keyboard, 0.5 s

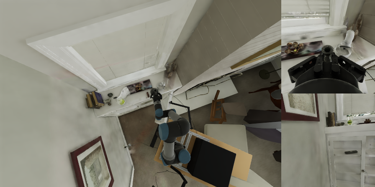R 169 1324 266, -6 50 86, 100 0 7, 25. Camera 1393, 0 98 18, 100 0 0

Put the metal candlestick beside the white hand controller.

> r1 z35
